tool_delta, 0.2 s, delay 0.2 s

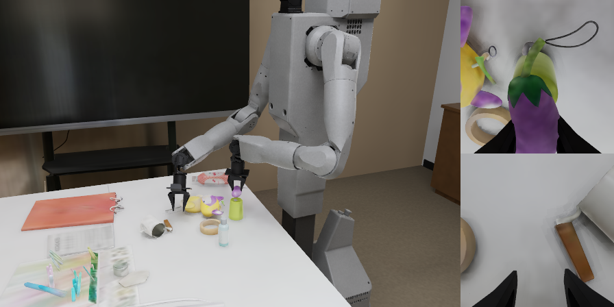R -223 844 1617, -2 89 -45, -100 0 5, 41. L 31 794 1695, 0 100 1, 99 0 -15, 32. Base. Camera 929, 0 34 94, 100 0 0

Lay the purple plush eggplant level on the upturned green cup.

R500500500500500500501 L502498500500499501495
